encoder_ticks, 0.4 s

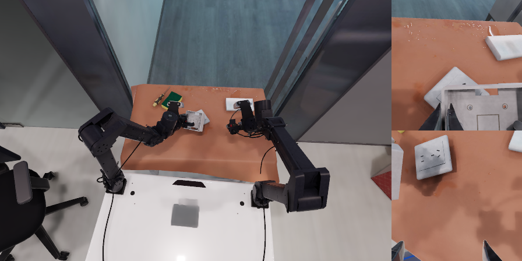R joints 11 70 46 -32 -23 -4, 286 -181 162, 39 48 -79, 43 -85 -30, 65. L joints -42 98 34 37 -14 -27, 346 43 109, 78 -39 -48, -27 -91 31, 4. Camera -177 -40 979, 46 3 -89, 9 -100 1
2178,2843,2569,1687,1781,2003,65,1570,3158,2432,2473,1884,1742,4

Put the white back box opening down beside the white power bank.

2177,2928,2625,1790,1576,2005,65,1539,3305,2418,2859,1833,1686,0
